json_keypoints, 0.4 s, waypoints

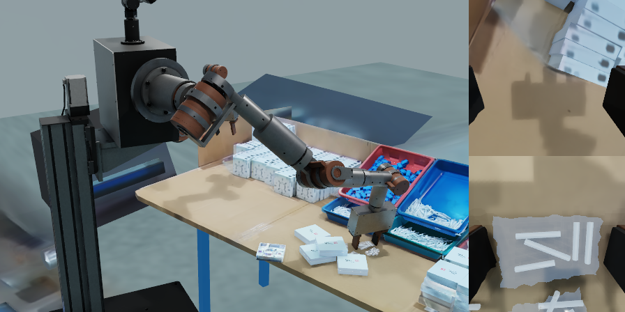R 729 -342 15, 1 22 -97, 100 -5 0, 69. L 569 459 192, 26 2 -96, 64 -75 16, 72. Base. Camera -327 -1639 910, 38 86 -34, 91 -41 0
{"right": {"points": [727.7, -368.7, 131.9, 684.3, -339.5, 15.1, 773.3, -344.2, 14.9]}, "left": {"points": [537.8, 456.4, 307.5, 598.6, 424.5, 198.9, 539.7, 493.7, 184.5]}, "base": [0.0, 0.0, 0.000]}

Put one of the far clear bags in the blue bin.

{"right": {"points": [727.6, -368.5, 132.0, 692.1, -340.0, 15.1, 765.1, -343.9, 14.8]}, "left": {"points": [537.3, 456.8, 307.5, 598.3, 425.0, 198.9, 539.3, 494.2, 184.5]}}
